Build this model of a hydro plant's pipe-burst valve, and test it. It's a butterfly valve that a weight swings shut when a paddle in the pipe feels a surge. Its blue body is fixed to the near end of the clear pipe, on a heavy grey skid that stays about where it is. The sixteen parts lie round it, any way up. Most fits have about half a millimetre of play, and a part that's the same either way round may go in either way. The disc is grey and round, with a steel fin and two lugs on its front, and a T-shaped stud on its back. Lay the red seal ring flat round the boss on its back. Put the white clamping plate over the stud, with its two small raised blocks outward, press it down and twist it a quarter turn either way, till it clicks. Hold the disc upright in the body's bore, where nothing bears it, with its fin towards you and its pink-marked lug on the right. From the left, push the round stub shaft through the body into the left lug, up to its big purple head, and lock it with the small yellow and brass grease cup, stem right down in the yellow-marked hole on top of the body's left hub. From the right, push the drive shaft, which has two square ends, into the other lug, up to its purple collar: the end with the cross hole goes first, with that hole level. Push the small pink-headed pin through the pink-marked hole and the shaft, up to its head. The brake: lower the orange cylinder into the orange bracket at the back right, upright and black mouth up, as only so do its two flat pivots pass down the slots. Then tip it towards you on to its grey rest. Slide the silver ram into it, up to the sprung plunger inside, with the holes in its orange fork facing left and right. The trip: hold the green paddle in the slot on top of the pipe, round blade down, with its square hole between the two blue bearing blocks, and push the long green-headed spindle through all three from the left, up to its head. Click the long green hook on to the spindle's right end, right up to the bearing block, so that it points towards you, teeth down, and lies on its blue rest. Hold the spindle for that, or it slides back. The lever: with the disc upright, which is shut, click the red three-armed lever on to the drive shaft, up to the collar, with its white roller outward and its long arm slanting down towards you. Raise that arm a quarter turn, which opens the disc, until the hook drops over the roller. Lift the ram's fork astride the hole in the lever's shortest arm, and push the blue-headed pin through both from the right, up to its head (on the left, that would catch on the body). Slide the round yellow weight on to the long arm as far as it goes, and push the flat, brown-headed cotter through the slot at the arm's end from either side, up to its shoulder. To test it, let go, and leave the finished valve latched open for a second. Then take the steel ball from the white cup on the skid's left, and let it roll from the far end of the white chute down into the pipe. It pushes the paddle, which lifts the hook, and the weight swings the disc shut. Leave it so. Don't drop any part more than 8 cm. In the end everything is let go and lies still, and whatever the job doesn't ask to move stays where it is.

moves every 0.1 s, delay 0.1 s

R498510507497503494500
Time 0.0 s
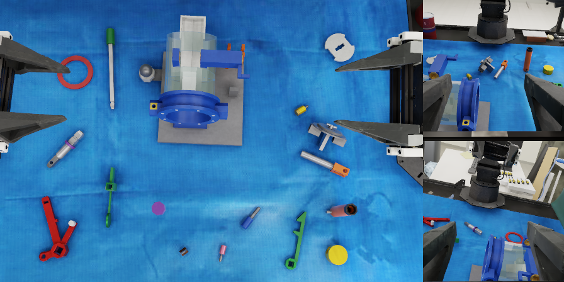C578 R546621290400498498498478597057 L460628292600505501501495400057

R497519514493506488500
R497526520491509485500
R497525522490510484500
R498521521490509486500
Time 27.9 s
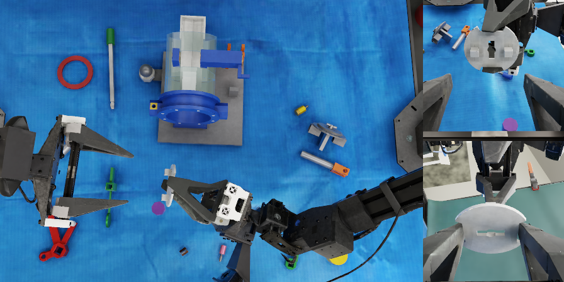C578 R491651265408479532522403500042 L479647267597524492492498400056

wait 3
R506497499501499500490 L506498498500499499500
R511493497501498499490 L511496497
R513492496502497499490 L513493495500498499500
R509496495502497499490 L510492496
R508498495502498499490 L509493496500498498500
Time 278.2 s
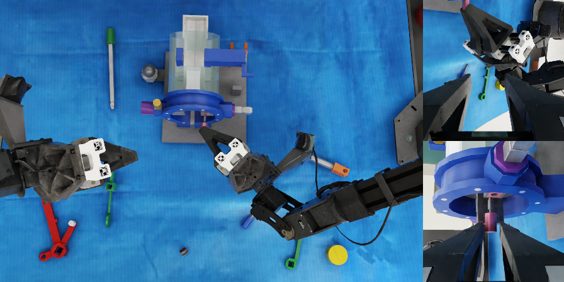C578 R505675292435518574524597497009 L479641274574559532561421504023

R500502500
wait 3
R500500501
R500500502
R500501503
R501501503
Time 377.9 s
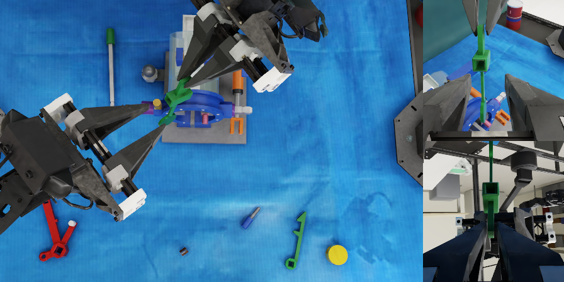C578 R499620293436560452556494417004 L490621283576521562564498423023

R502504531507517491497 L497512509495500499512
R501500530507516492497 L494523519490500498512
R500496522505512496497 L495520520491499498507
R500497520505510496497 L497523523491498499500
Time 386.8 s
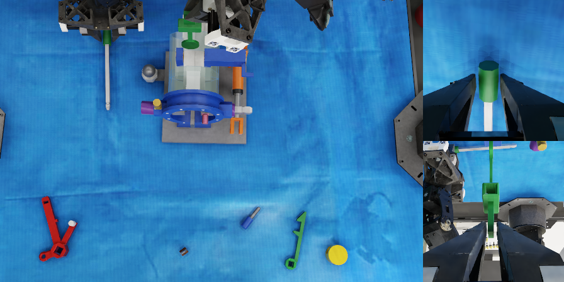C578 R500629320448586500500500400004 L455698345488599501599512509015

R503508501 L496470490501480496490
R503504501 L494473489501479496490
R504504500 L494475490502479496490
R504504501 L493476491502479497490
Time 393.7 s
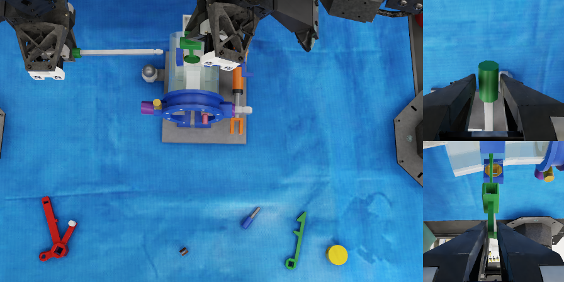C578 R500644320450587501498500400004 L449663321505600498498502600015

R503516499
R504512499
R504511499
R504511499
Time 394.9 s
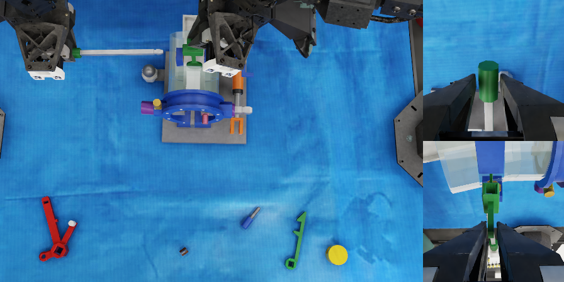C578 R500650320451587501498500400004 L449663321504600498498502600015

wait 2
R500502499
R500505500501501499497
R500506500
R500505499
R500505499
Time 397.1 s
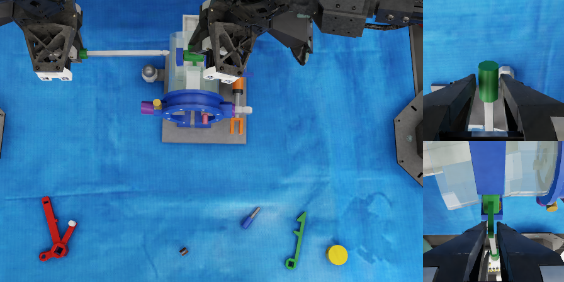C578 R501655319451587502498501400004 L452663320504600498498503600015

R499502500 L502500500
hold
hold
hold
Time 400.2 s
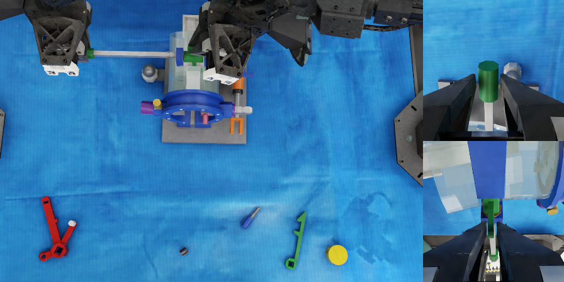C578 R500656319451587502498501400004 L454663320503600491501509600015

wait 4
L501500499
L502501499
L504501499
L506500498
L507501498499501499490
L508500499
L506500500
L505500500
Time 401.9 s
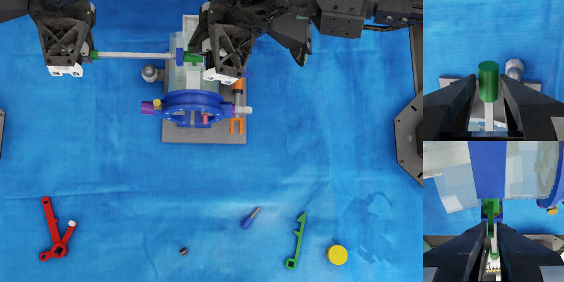C578 R500656319451587502498501400004 L456663320504599490501510599015

hold
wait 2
L502500500
L504500500499500498490
L505500499
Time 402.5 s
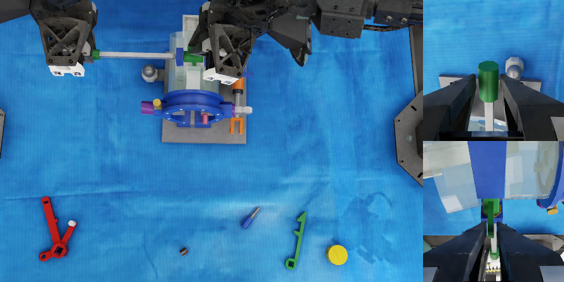C578 R500656319451587502498501400004 L457663320504599490502510599015

L504500499
L504500500
L504500500
L505500500
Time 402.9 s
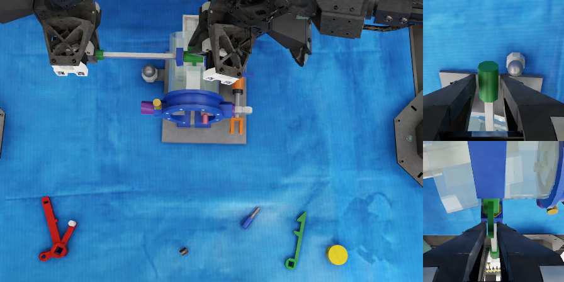C578 R500656319451587502498501400004 L458663320505599489502511599015

L505500500
L505500499
L504499499
L504499499
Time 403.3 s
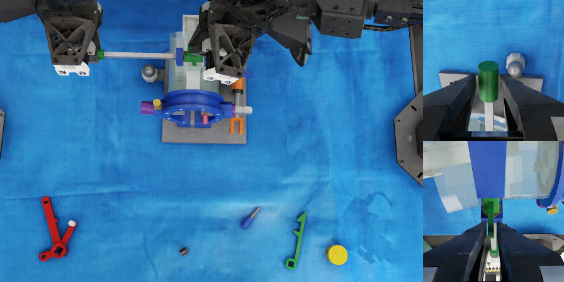C578 R500656319451587502498501400004 L459663320504599489502511599015

L504499499
L504499499
L504499499
L504499499
L503499499
L503499499
L503499499
L503499499
L503499499
L503499499
L503499499
L502498499500500500490
L501498499499500502490
L498500500
L498501500
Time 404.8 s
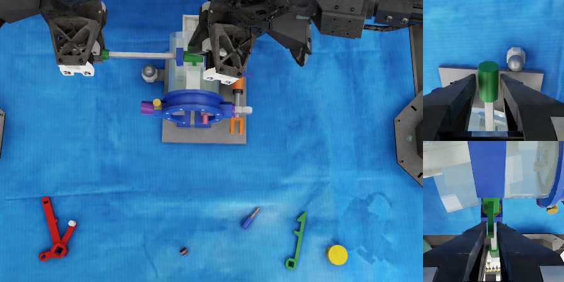C578 R500656319451587502498501400004 L461663320505599489502511599015

L498501499
L496502500
L496501500
L496502500
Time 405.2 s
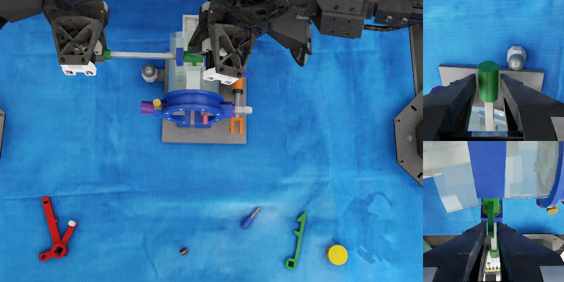C578 R500656319451587502498501400004 L461663320505599488501512599015

L496501500
L496502500
L496501500
L496501500
L497501501
L497502501
L497501500
L498501500
L498501500
L498501500
L498501500
L498501500
hold
L503501500
L507501500500501499490
L510501500500501498490
L513499500
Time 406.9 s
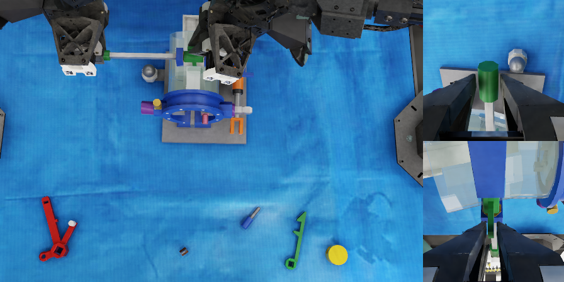C578 R500656319451587502498501400004 L461663320503599488501512599015

L513498500500501497490
L515497500500500496490
L518496500501500496490
L519495499501500495490
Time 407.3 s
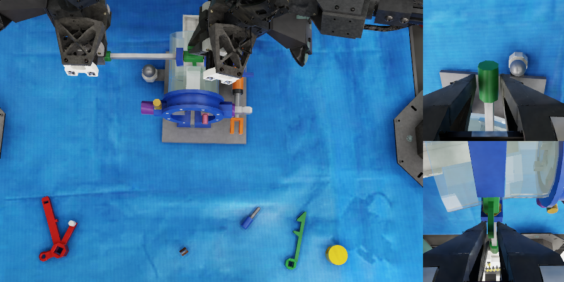C578 R500656319451587502498501400004 L461664320501599487502513599015

L520494499501500495490
L520494498501500495490
L520494498501500495490
L518494498501500495490
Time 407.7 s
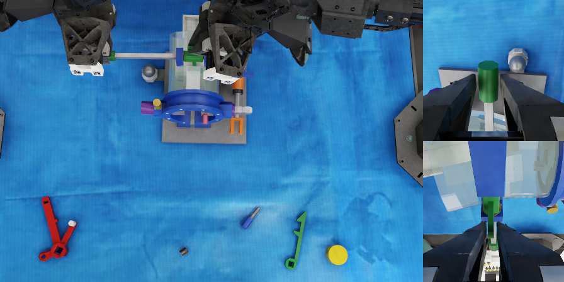C578 R500656319451587502498501400004 L463665320501599487502513599015

L516494498501499495490
L515494498501499495490
L514494498501500495490
L514494499501500495490
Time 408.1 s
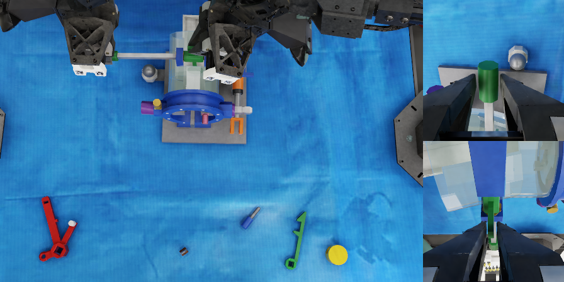C578 R500656319451587502498501400004 L464664320501599487502513599015

L514494499501500495490
L511495499500500496490
L507497499
L503498499
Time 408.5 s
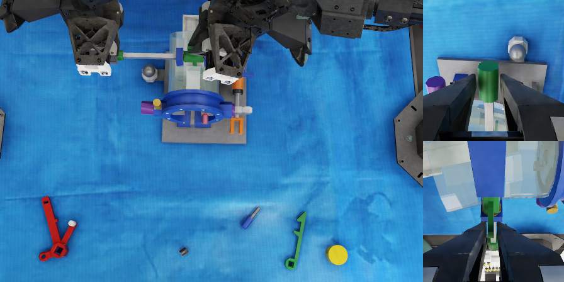C578 R500656319451587502498501400004 L467664320504599487502513599015

L502498499
L501498499
L501498498
L501498499
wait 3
L504499499
L507499499
L509499499
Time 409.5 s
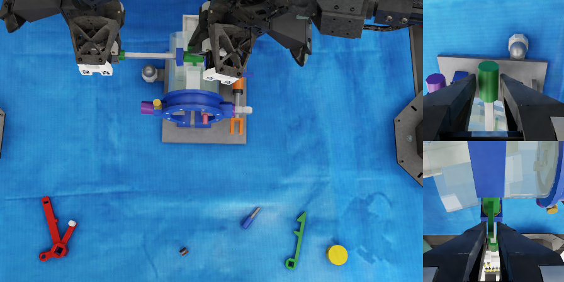C578 R500656319451587502498501400004 L467663320504599487502513599015

L511499499
L512499499
L511500499
L509501499
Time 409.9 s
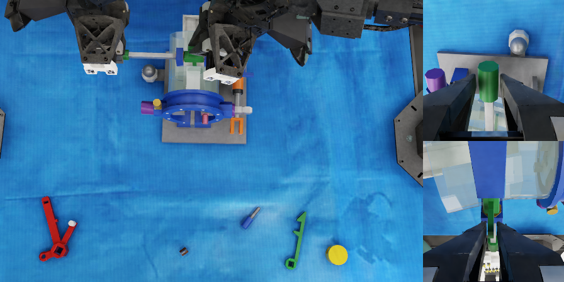C578 R501656319451587502498501400005 L469663320504599487502513599015

L507501499
L504500499
L503501499
L502501499
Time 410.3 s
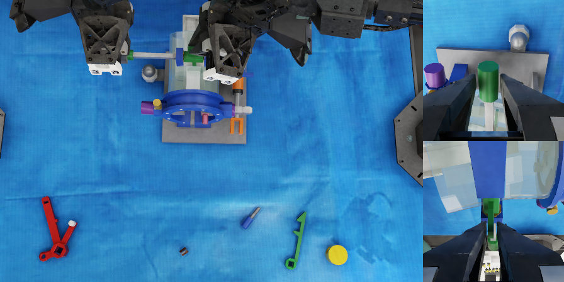C578 R500656319451587502498501400004 L471663320505599487502513599015

L502501499
hold
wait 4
L504501499
L507500499
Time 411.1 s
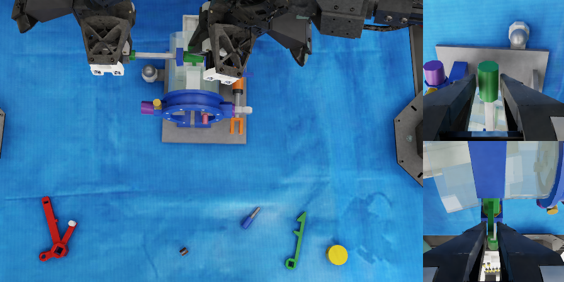C578 R500656319451587502498501400004 L472663320505599487502513599015

L509501499
L506500499
L506500499
L506500500
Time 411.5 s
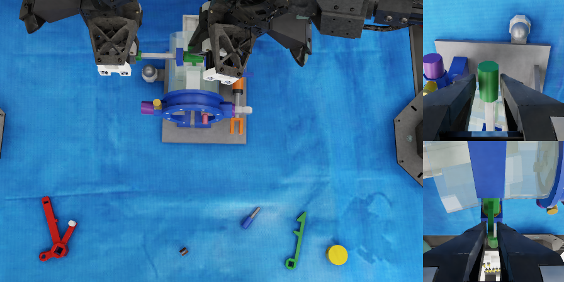C578 R500656319451587502498501400004 L474663320505599487502513599015

L508499499500500501490
L507500500
L505500500
L502500500
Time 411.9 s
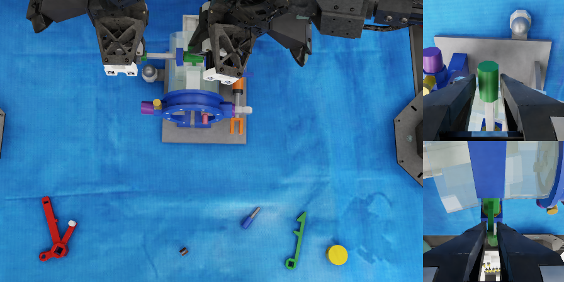C578 R500656319451587502498501400004 L476663320505599487502513599015

hold
hold
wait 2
L503500500
L507500499
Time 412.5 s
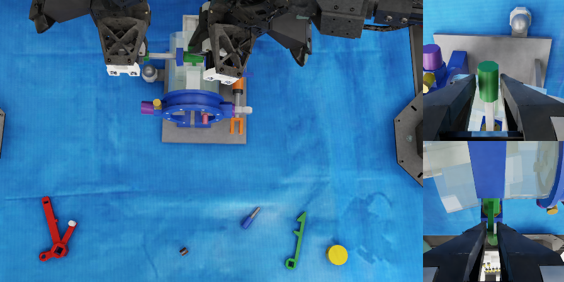C578 R500656319451587502498501400004 L477663320505599487502513599015

L510500499
L508499499
L508500500
L508499500
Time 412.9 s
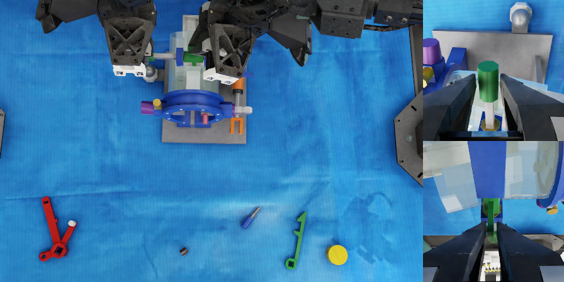C578 R500656319451587502498501400004 L480663320504599487502513599015

L509500499
L509500499
L507500499
L504499500
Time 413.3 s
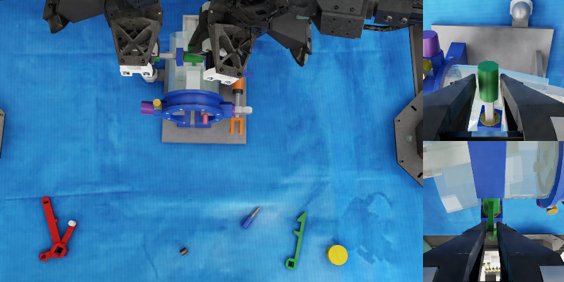C578 R500656319451587502498501400004 L482663320504599487502513599015

L502500499
hold
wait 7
L504499500
L508500500
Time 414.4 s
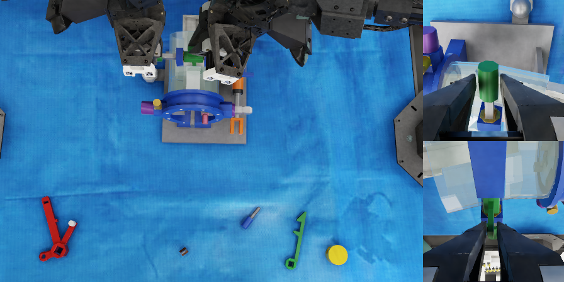C578 R500656319451587502498501400004 L483663320504599487502513599015

L509500499
L511499500
L512499499
L510500499
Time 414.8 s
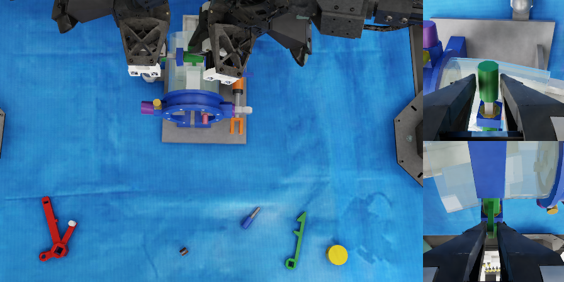C578 R500656319451587502498501400004 L485663320504599487502513599015

L508500499
L507500500
L506500499
L506499499
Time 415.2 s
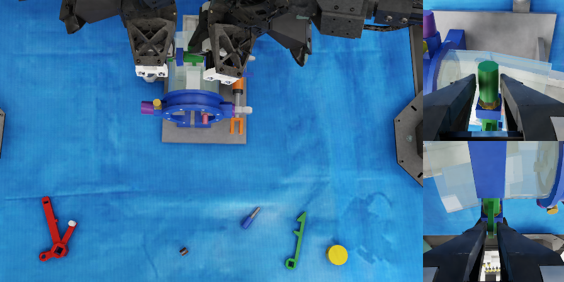C578 R500656319451587502498501400004 L487663320504599487502513599015

L504499500
L503500500
hold
hold
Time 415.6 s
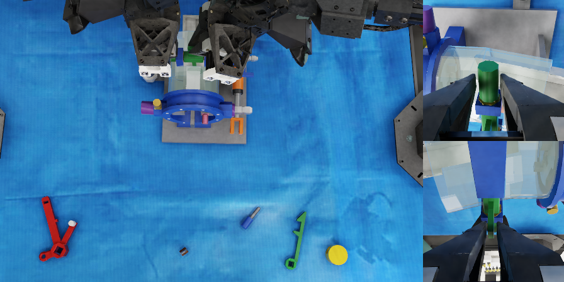C578 R500656319451587502498501400004 L488663320504599487502513599015

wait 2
R500500500500500500514
R501500500500500500508
hold
R502499501
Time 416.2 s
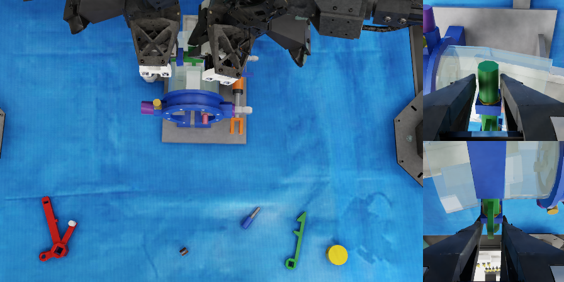C578 R500656319451587502498501400013 L489663320504599487502513599015

R502499501
R502499501
hold
R501498501
R500498501
R508486499501498500526
R515475498501497500526
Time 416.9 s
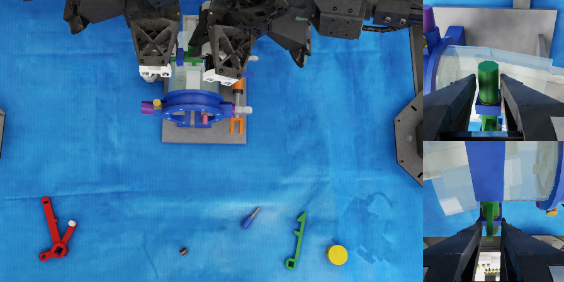C578 R501656319451587501498501400017 L489663320504599487502513599015

R518474493504490500515
R518482490506484500500
R514493485506481499500
R512498481506480498500
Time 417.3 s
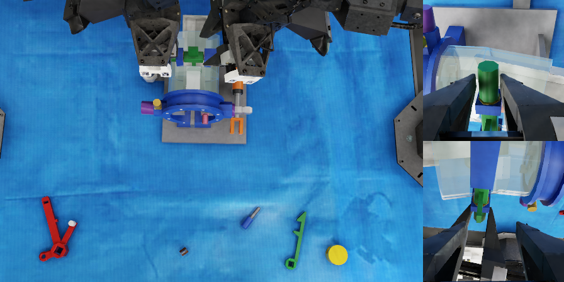C578 R506650316452588499514506401037 L489663320504599487502513599015

R509502477506480498500
R508504472506479498500
R507508470505479498500
R507508471505479499500
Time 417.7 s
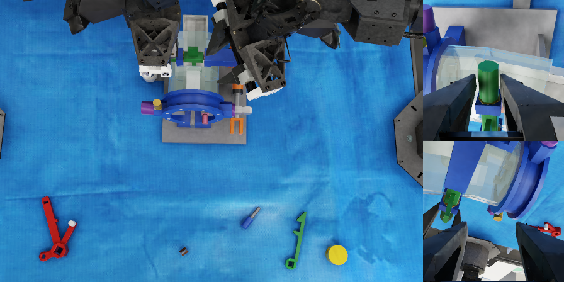C578 R510651310455589494535512407037 L489663320504599487502513599015

R507509470505478499500
R507511470505478498500
R507512469505479498500
R508512469505479499500
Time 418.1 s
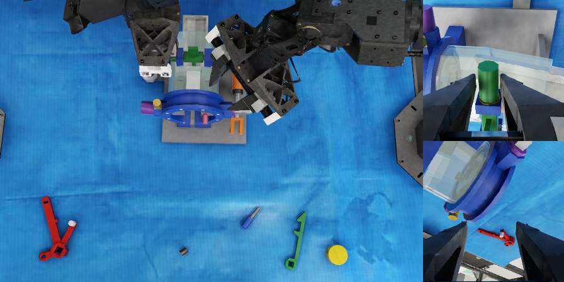C578 R512655299460591488562517424037 L489663320504599487502513599015

R509513469505478499500
R509513470505478499500
R509511471505479499500
R510512471505478499500
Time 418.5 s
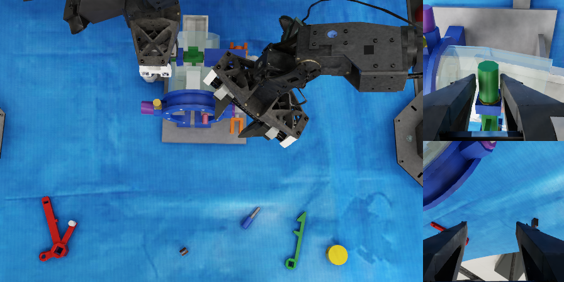C578 R516659289466592483581520445037 L489663320504599487502513599015

R512512472505478499500
R513512473505478499500
R513511474505478499500
R513509476505478500500
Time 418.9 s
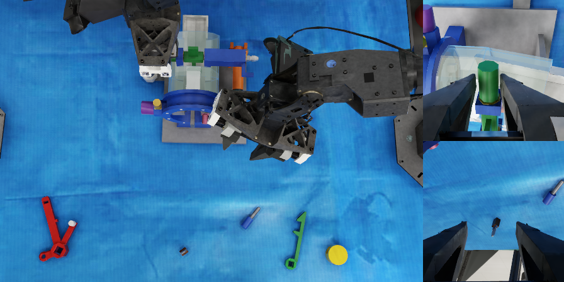C578 R520663279471594480593522470037 L489663320504599487502513599015

R512509477505478500500
R512508479505479500500
R511508479505479500500
R511509480505478500500
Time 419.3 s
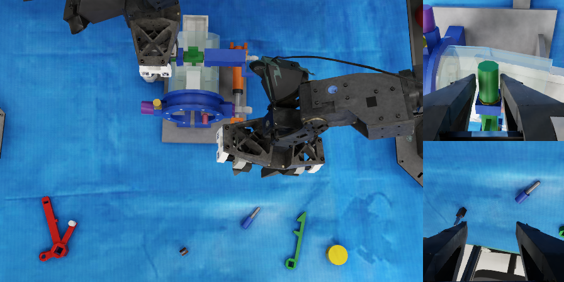C578 R523665273476595479597523494037 L489663320504599487502513599015

R511510481505478499500
R511512481505478499500
R510513481505478499500
R510514481505477499500
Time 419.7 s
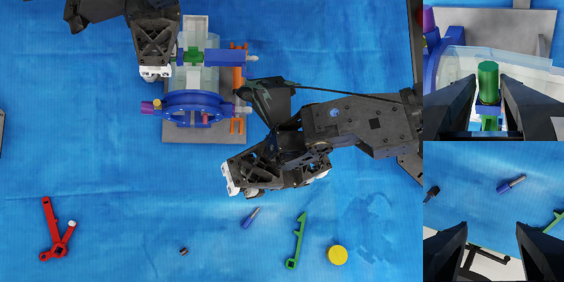C578 R527667265482596478594524525037 L489663320504599487502513599015

R510515481504477499500
R510515482504478499500
R510515483503478498500
R510515482503478498500
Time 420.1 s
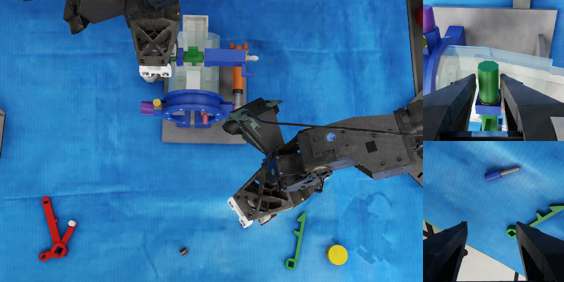C578 R530670260487597478584523549037 L489663320504599487502513599015

R510514482503478499500
R509513481503478500500
R509514482503478500500
R509514483503478499500
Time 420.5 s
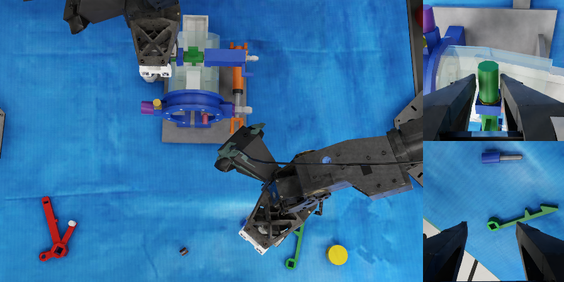C578 R533674254493597478567520571037 L489663320504599487502513599015

R508513484503477500500
R507512484503477500500
R507511485503478501500
R506509485502478501500
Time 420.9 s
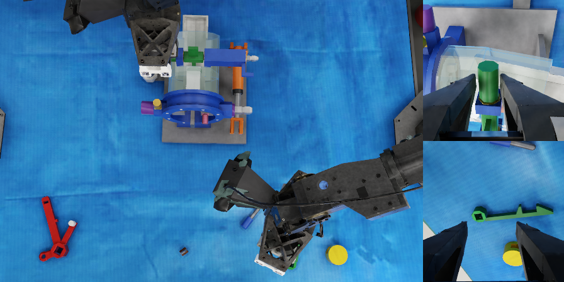C578 R538679248500598481542517589037 L489663320504599487502513599015

R506509485502478501500
R505509485503478501500
R504508485503478502500
R504508485503478502500
